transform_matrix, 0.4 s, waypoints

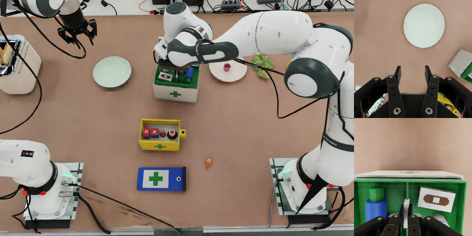R 445 -8 160, 0 -1 -100, 16 99 -1, 9. L 468 356 329, 0 0 -100, 33 -94 0, 49. Camera -231 7 1070, 44 -1 -90, -3 -100 0
right matrix: -0.988 0.157 -0.003 0.445 0.157 0.988 -0.007 -0.008 0.002 -0.007 -1.000 0.160; gripper: 0.009
left matrix: 0.944 0.331 0.003 0.468 0.331 -0.944 -0.003 0.356 0.002 0.003 -1.000 0.329; gripper: 0.049

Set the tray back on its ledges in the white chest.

right matrix: -0.988 0.156 -0.002 0.445 0.156 0.988 -0.003 -0.008 0.001 -0.003 -1.000 0.153; gripper: 0.000
left matrix: 0.944 0.330 0.003 0.468 0.330 -0.944 -0.003 0.356 0.002 0.004 -1.000 0.329; gripper: 0.050
